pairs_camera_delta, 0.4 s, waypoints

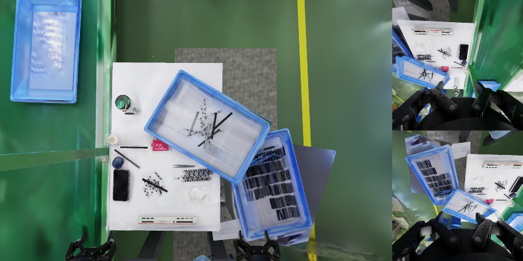R 202 365 874, 2 -45 90, -100 -2 1, 88. L -343 364 864, 0 -48 88, -100 0 1, 88. Camera 1323, 0 -4 -100

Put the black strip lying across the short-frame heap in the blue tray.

L: position x=+18 y=-8 z=+25 rotation rx=-2.0 ry=+0.2 rz=+7.3 grip=-43
